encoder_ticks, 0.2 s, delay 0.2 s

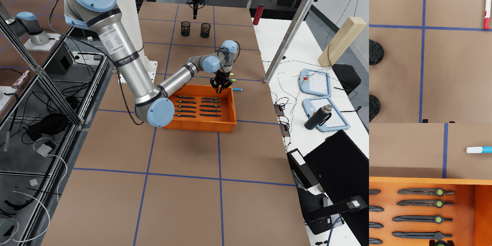R joints 53 -58 94 -95 124 -45, 583 -300 157, 0 0 -100, 100 1 0, 20. L joints -52 -106 -131 -66 -124 -51, 406 352 276, 0 -1 -100, -1 -100 1, 30. Camera 394 -1140 1009, -1 56 -83, 100 6 3
2651,1394,3112,971,3458,1537,20,1459,838,559,1298,641,1469,30

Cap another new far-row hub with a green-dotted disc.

2637,1347,3005,1133,3450,1553,0,1459,838,559,1298,641,1469,30
